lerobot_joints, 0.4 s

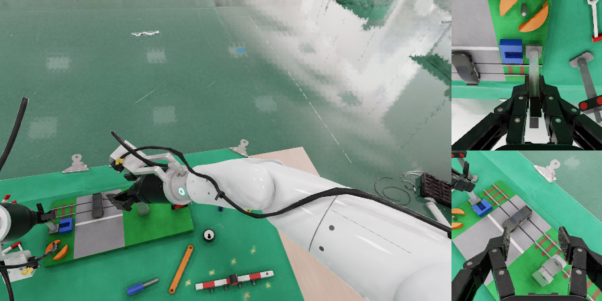R joints 83 -75 -72 49 -94 -30 55, 619 67 148, 49 58 -65, 77 -64 0, 59. L joints -87 64 78 -56 129 52 48, 606 256 77, 47 2 -88, -5 100 0, 12. Camera 231 -48 742, 59 -23 -77, -24 -97 9
{"right_j1.pos": 83.3, "right_j2.pos": -75.3, "right_j3.pos": -72.2, "right_j4.pos": 48.6, "right_j5.pos": -93.7, "right_j6.pos": -30.3, "right_j7.pos": 54.5, "right_grip.pos": 59, "left_j1.pos": -87.1, "left_j2.pos": 64.4, "left_j3.pos": 78.2, "left_j4.pos": -55.9, "left_j5.pos": 129.2, "left_j6.pos": 52.0, "left_j7.pos": 47.7, "left_grip.pos": 12}

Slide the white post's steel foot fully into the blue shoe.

{"right_j1.pos": 83.3, "right_j2.pos": -75.3, "right_j3.pos": -72.2, "right_j4.pos": 48.6, "right_j5.pos": -93.7, "right_j6.pos": -30.3, "right_j7.pos": 54.5, "right_grip.pos": 60, "left_j1.pos": -87.1, "left_j2.pos": 64.8, "left_j3.pos": 78.3, "left_j4.pos": -55.4, "left_j5.pos": 129.4, "left_j6.pos": 51.9, "left_j7.pos": 47.6, "left_grip.pos": 0}
